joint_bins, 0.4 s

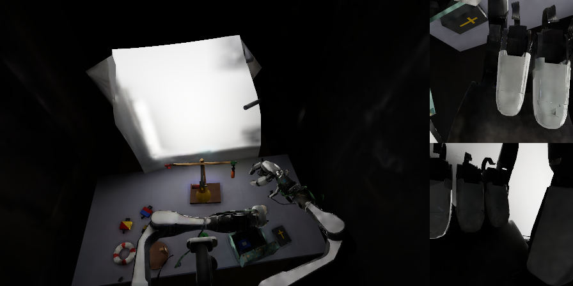R joints -42 -46 80 -7 27 6, 529 -250 189, 13 98 -17, -99 13 3, 38, tips 43 99 67, 46 35 74, 27 72 3, 40 72 -13, 54 69 -27. L joints 10 -120 73 42 48 44, 326 -193 102, -12 19 -98, 56 -80 -22, 53, tips 29 -102 69, 26 -24 72, 28 -67 7, 43 -64 -4, 59 -60 -15. Camera -71 -33 1175, 65 -4 -76, -9 -100 -3

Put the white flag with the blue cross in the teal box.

128 128 128 128 128 128 118 128 128 128 128 128 128 128 128 128 128 128 128 128 128 128 136 121 123 116 137 139 94 128 128 128 128 128 128 128 128 128 128 128 128 128 128 128
